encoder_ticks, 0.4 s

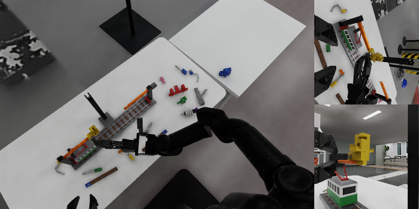R joints 131 -156 -80 -75 -157 -18 38, 565 82 148, 72 69 3, 2 3 -100, 13. L joints -42 104 -70 -142 81 10 8, 394 227 270, 67 -49 -56, -59 -81 1, 38. Camera 242 6 1053, 28 -27 -92, -69 -72 0
3538,278,1134,1197,264,1848,2476,13,1571,3228,1246,428,2972,2159,2139,38

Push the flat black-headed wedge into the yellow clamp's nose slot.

3532,267,1132,1225,259,1868,2479,0,1571,3228,1246,428,2972,2159,2139,38
